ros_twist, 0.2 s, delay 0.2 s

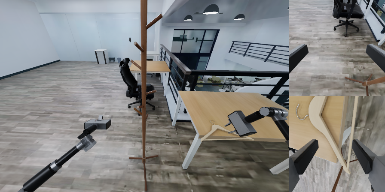R 649 -655 886, 35 2 -94, -93 -6 -35, 47. L 717 332 908, 87 0 -50, -1 -100 -1, 81. Base. Head 0 32. Camera 136 -1 1519, 84 1 -54, 1 -100 0

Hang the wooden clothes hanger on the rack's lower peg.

right_twist: {linear: {x: 0.005, y: 0.002, z: -0.021}, angular: {x: -0.01, y: -0.04, z: 0.02}}
right_gripper: {position: 0.045}
left_twist: {linear: {x: 0.000, y: 0.000, z: 0.000}, angular: {x: 0.00, y: 0.00, z: 0.00}}
left_gripper: {position: 0.082}
cmd_vel: {linear: {x: 0.000, y: 0.000}, angular: {z: 0.00}}
head: {pan: 0.00, tilt: 0.00}
